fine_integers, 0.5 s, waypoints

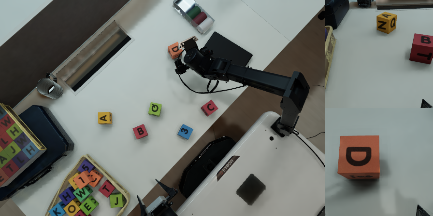R 508 -214 92, 63 -20 -75, -31 -95 0, 76. L 241 288 111, 96 -8 -25, -8 -100 -2, 88. Camera 321 131 1059, 11 -11 -99, -71 -70 0
50839,-21391,9203,28060,-4394,10586,7586,24079,28843,11119,24527,-1178,18987,8780

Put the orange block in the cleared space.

53533,-20600,9056,28107,-4655,10053,7624,24079,28846,11121,24527,-1177,18989,8780
